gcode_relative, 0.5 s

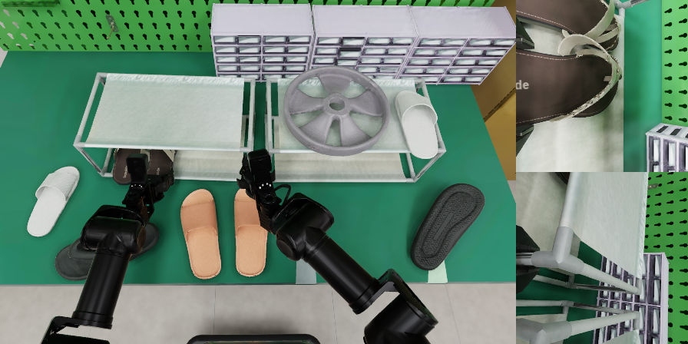R 626 25 140, 90 24 -37, 26 -96 1, 12. L 636 308 39, 84 -1 -53, -1 -100 0, 74. Camera 153 1 969, 46 0 -89, 2 -100 1

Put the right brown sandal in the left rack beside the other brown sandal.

T1 G91 G1 X0.0 Y0.0 Z0.0 A0.0 B0.0 C0.0 S0.0
T2 G91 G1 X14.4 Y-0.8 Z-12.2 A0.1 B-0.2 C0.1 S84.5
